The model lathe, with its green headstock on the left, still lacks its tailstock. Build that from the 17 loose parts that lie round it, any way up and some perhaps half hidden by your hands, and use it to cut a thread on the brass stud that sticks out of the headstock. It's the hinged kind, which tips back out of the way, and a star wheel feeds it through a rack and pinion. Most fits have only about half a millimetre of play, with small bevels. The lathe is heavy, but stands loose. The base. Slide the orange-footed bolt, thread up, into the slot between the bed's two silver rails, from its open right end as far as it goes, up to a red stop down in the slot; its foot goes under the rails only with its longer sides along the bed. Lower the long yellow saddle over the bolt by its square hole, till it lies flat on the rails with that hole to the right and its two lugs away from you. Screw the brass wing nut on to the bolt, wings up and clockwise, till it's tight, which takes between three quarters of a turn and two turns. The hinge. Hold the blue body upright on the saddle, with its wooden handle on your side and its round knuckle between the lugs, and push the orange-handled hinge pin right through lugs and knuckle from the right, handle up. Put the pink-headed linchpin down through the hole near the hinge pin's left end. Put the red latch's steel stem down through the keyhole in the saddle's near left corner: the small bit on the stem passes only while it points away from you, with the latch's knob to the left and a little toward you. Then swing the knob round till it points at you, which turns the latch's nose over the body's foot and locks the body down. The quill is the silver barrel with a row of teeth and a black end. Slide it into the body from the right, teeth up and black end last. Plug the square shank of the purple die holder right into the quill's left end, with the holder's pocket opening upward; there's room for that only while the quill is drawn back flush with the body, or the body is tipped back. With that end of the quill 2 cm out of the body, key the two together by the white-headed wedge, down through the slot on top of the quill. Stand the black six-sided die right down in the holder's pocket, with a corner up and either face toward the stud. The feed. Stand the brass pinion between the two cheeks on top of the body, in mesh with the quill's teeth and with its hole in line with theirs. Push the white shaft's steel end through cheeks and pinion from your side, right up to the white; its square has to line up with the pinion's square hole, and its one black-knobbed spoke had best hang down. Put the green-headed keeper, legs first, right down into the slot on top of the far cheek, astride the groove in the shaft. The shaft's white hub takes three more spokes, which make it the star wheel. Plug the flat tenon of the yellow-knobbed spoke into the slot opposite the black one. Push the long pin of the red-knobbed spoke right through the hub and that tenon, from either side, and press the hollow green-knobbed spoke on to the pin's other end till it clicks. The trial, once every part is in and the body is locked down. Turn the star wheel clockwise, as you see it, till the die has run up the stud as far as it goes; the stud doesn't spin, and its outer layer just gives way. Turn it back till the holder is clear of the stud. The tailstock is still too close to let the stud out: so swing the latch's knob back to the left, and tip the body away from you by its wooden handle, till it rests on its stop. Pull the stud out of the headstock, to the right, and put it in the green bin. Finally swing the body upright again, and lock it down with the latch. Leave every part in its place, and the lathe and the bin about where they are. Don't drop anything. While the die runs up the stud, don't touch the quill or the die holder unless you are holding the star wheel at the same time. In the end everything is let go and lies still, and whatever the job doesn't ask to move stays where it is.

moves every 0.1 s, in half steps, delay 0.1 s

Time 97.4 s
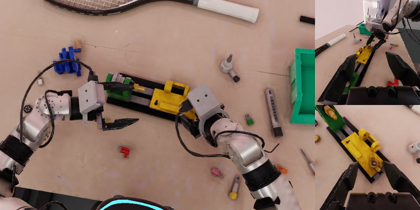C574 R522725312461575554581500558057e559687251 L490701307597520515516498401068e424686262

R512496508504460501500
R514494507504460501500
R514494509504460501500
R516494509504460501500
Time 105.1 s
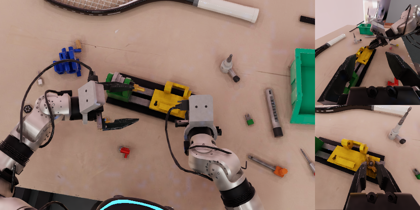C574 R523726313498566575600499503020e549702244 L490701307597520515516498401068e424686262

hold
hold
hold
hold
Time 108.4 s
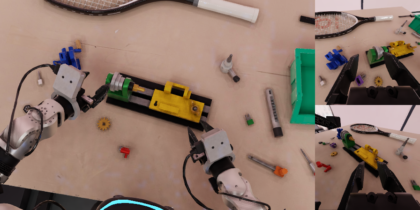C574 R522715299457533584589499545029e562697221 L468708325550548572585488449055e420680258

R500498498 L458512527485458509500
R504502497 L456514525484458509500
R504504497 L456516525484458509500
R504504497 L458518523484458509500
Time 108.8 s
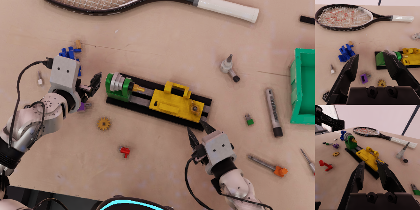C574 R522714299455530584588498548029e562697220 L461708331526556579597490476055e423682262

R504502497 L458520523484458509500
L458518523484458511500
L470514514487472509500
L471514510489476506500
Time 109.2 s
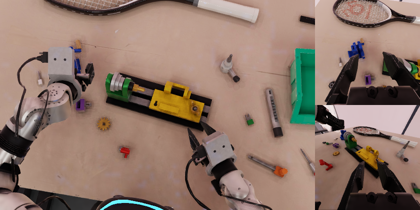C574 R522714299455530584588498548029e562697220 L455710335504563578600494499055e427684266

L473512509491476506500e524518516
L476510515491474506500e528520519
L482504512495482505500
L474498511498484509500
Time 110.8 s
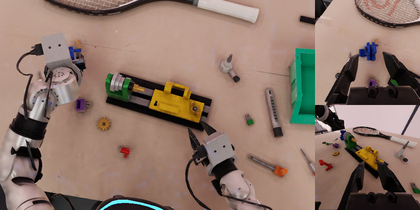C574 R522714299455530584588498548029e562697219 L448713339480569569597501526055e435687272

hold
hold
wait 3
L496512509
L494526520
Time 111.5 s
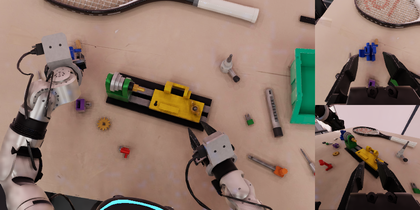C574 R522714299455530584588498548029e562697219 L448713339480569569597502526055e435687272

L493522516
L491522516498500500500
L493520516
L491522518
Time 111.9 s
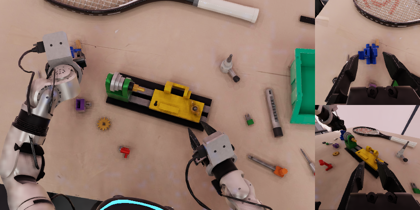C574 R522714299455530584588498548029e562697219 L447717342481570569597502525055e436687273

L494516511
L496512509
L496510509
L498510511
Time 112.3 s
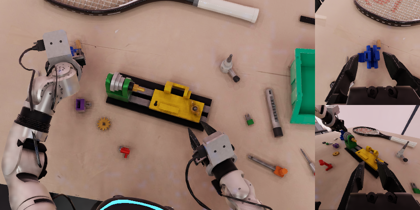C574 R522714299455530584588498548029e562697219 L446720344481570568597502525055e438687274

L496512511
L496512511
L496510509
L497504507
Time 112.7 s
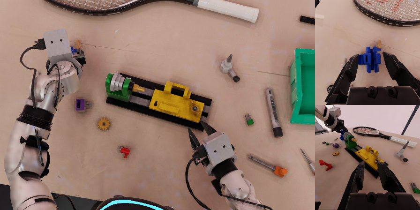C574 R522714299455530584588498548029e562697219 L446722346481570568597502525055e439686275

hold
L500498502500500502460
L500498502500500500460
L500498502500500500460
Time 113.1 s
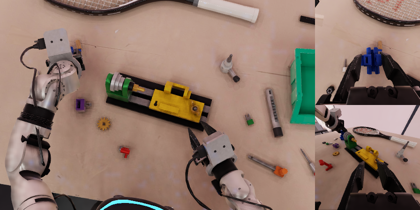C574 R522714299455530584588498548029e562697219 L446723346481570568597502525033e439686276

L500500500500500500468
L500500500500500500468
L500500500500500500468
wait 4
R521494482509500506500 L500488500
R543486461520500510500 L502478498
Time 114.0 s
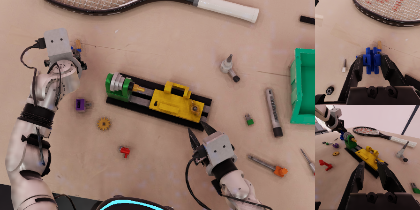C574 R522714298455530584588499548029e562696218 L446723346481570568597502525033e439686276

R547480462524500509500 L502474498
R550470465531500510500 L506454499
R553470461531498512500 L504440499
R545480469522500510500 L504448501
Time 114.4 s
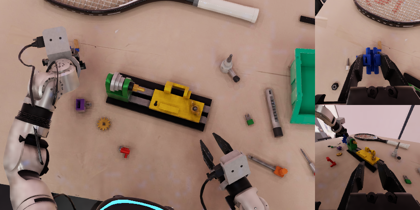C574 R531712289452514587588500548029e561694208 L445717345479571568597504525033e438684276

R524484487515500505500 L525448503501516496490
R508494498 L544442505499530496490
R504502499 L538450507502528498490
R502504500 L543464500500532498490
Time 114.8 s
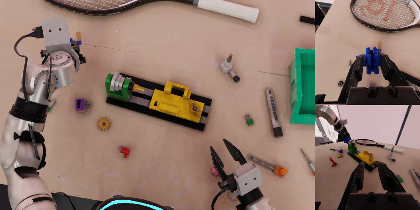C574 R534710288452507587587498549029e560693205 L450708347488570570599503514033e438680278

R502504500 L548470494498538498490
R502504500 L560458494500546498490
R502504500 L561462490500548498490
L558468486500548500490
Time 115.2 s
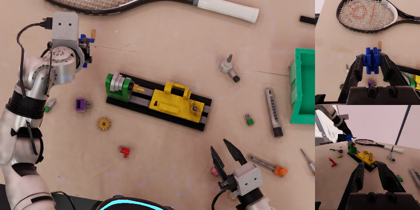C574 R534710288452507587588498548029e560693205 L458703346503571570600502493033e438676279

L556470487502546502490
L556472487502546500490
L556476487500546500490
L552478485500546500490
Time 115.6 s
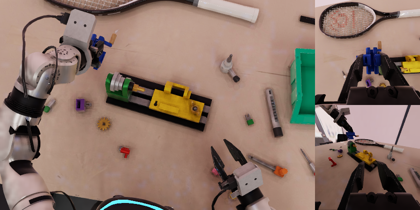C574 R534710288452507587588498548029e560693205 L469698343526571565592502462033e438671280

L554482483500546500490
L551486482502546502490
L554484483502546500490
L554484483504546499490
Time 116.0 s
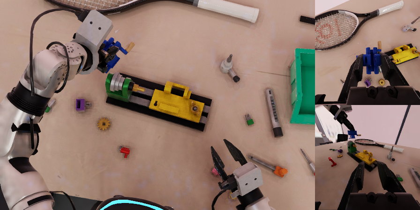C574 R534710288452507587588498548029e560693205 L477696339541572556580501440033e439667281

L553486481502546500490
L551492480502546500490
L553492479502546498490
L553496477504546497490
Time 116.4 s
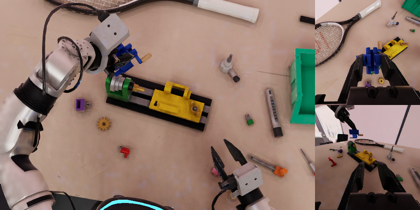C574 R534710288452507587588498548029e560693205 L488695334556572540557501418033e441664282

L553496477504546497490
L554496475504546497490
L554498475504546497490
L552502473504546497490
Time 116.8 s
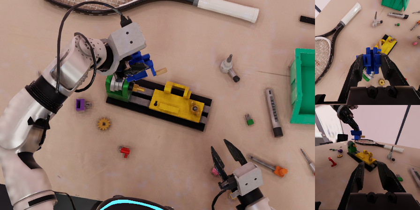C574 R534710288452507587588498548029e560693205 L496696330565572525535500406033e444664283

L552502473502546498490
L551504471502546498490
L549508470504546497490
L549514468504546497490
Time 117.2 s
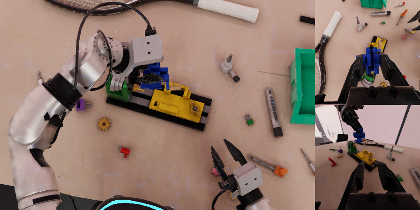C574 R534710288452508587588498548029e560693205 L505699323569572505507499400033e449665285

L547514468504544497490
L531508480504528497490
L522508485503522495490
L518510486501518496490
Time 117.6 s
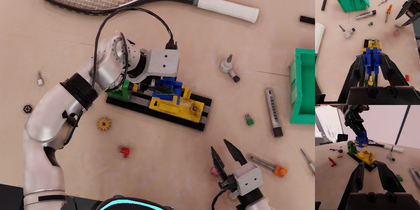C574 R534710288452508587588498548029e560693205 L512702318569571488483500401033e455667286

L519514484499518496490
L515512485502514498490
L514510489502510498490
L511504492500508498490
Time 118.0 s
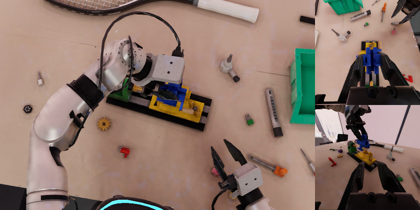C574 R534710288452508587588498548029e560693205 L514705315568571482474500403033e457669286

L509504496
L504508501
L503510504
L504512501
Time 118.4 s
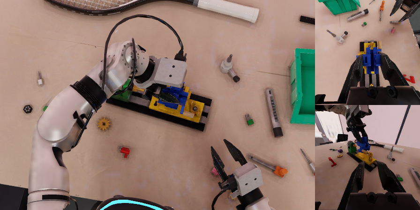C574 R534710288452508587588498548029e560693205 L514708314567571480471500404033e458670286

L505506503
L505500503
L505494503
L503494504
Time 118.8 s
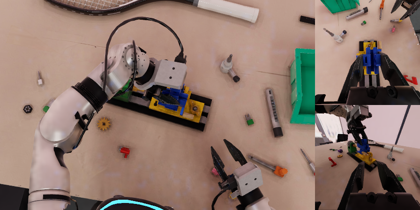C574 R534710288452508587588498548029e560693205 L515709314567571479471499404033e459671286

L503494504
L503494504
L502494502
L502494502
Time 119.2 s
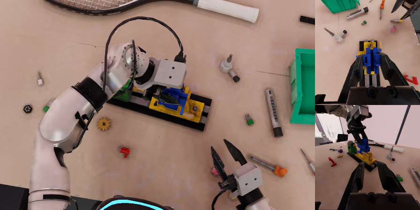C574 R534710288452508587588498548029e560693205 L514709314567571480471500404033e459671286

L502496500
hold
hold
hold
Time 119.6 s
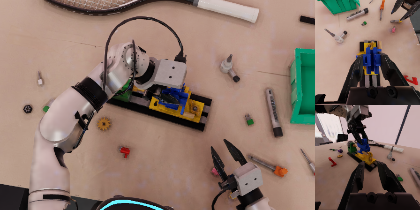C574 R534710288452508587588498548029e560693205 L515709314568571480471500404033e459671286

hold
L502500502
L504502501
L504502501
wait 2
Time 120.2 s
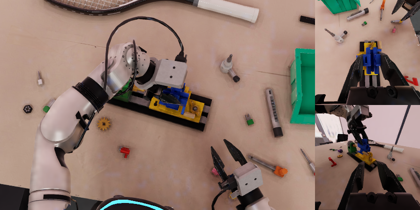C574 R534710288452508587588498548029e560693205 L515709314568571480472500404033e459671286

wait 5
L500502500502500500490
L500504500
hold
L498504498
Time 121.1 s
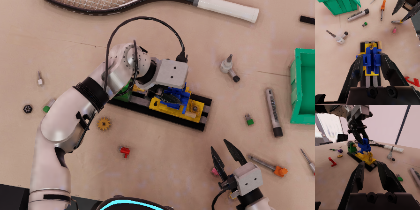C574 R534710288452508587588498548029e560693205 L516709314568570480471501404033e459671286

L498508498
L496510499
L496512501
L498512500
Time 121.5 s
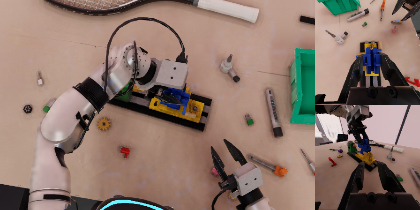C574 R534710288452508587588498548029e560693205 L516709314568570480471501404033e459671286

L498512500
L498510498
L496510499
L496510499
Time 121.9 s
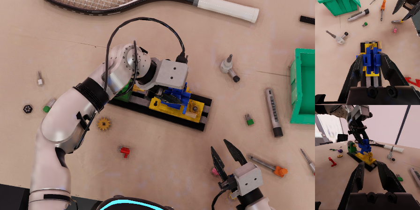C574 R534710288452508587588498548029e560693205 L516709314569570480471502404033e459671286

L496510499
L496510499
L500500500500500500490
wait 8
L498500498498498502490
L494500499
L494500499
L494500501
hold
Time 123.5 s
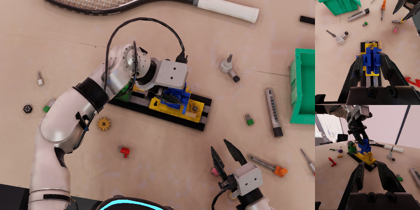C574 R534710288452508587588498548029e560693205 L516709314569570481472502404033e459671286

hold
hold
hold
hold
L500496500
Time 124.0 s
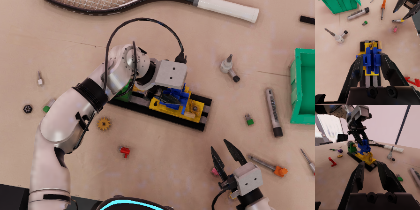C574 R534710288452508587588498548029e560693205 L515710314568571481472501404033e459671286

L500496500
hold
hold
hold
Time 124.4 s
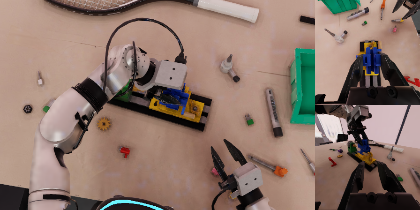C574 R534710288452508587588498548029e560693205 L515710314568571481471501404033e459671286

L502500502500498500490
L502504502498496500490
L504504499
L504502499498496500490
L504502497500498500490
L501502494500502500490
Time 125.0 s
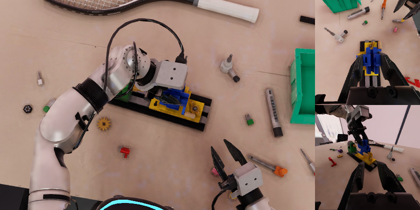C574 R534710288452508587588498548029e560693205 L515710314568571482473501404033e459671286

L498502492500508500490
L495502493498510500490
L493502497500510498490
L496502499500510498490
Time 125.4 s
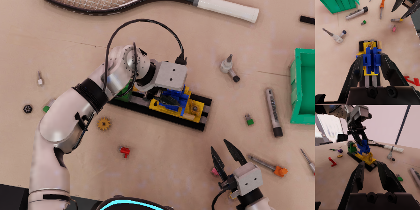C574 R534710288452508587588498548029e560693205 L515710313567571479470501405033e459671286

L498502502
L499502504
L501502506502496502490
L504502507502494502490
